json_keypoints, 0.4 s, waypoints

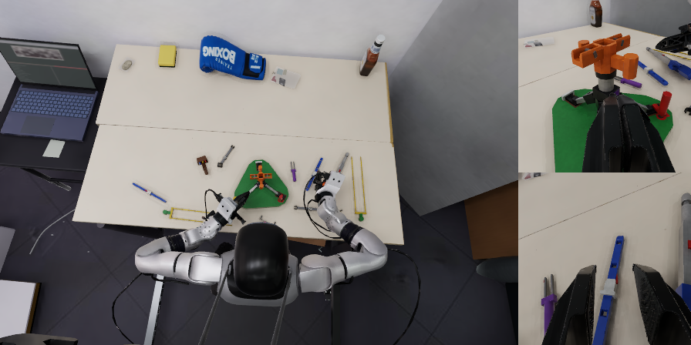R 354 -209 69, 89 -2 -45, -17 -94 -30, 27. L 245 56 123, 75 -65 -10, -65 -76 0, 0. Camera -13 14 1079, 33 1 -94, 6 -100 1
{"right": {"points": [246.9, -206.7, 123.5, 358.0, -187.0, 76.3, 349.8, -231.5, 62.2]}, "left": {"points": [154.4, 134.5, 134.5, 238.1, 48.8, 123.0, 251.2, 63.9, 123.0]}}

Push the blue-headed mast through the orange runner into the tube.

{"right": {"points": [235.0, -222.9, 111.4, 345.0, -225.4, 57.8, 327.7, -268.5, 45.8]}, "left": {"points": [154.5, 134.6, 134.6, 238.2, 48.8, 123.0, 251.3, 63.9, 123.0]}}
